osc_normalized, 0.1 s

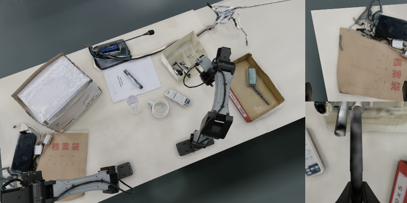R 294 -375 177, 25 10 -96, 32 -95 -2, 12. L 48 491 352, 10 52 -85, 98 -18 0, 98. Camera 3 11 1331, 22 -8 -97, -34 -94 0

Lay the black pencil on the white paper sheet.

[0.095, 0.152, -0.004, 0.000, -0.002, 0.003, 1.00, 0.000, 0.000, 0.000, 0.000, 0.000, 0.000, -0.99]
